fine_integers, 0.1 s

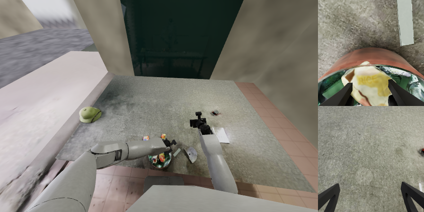R 590 -278 294, 78 -7 -63, 3 -99 15, 89. L 384 -14 74, 6 -12 -99, -86 -52 1, 42. Base. Camera 158 60 1028, 63 1 -77, 1 -100 0
59000,-27839,29406,27256,1379,12921,8891,38407,-1355,7371,26630,-15036,1761,4175,0,0,0

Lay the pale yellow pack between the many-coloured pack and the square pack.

58999,-27840,29400,27257,1379,12919,8956,37698,-1533,8395,26508,-15118,1724,0,-6,-4,-1
